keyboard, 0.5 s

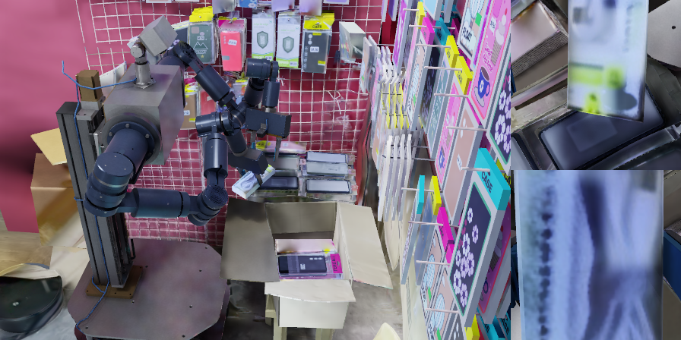R -10 1124 1582, 25 93 26, 84 -7 -54, 58. L 31 1064 1652, -11 94 -33, -85 8 52, 92. Camera 2016, 0 56 83, 100 0 0

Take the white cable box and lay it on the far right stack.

R> x16 L> d1 f41 s6 e1
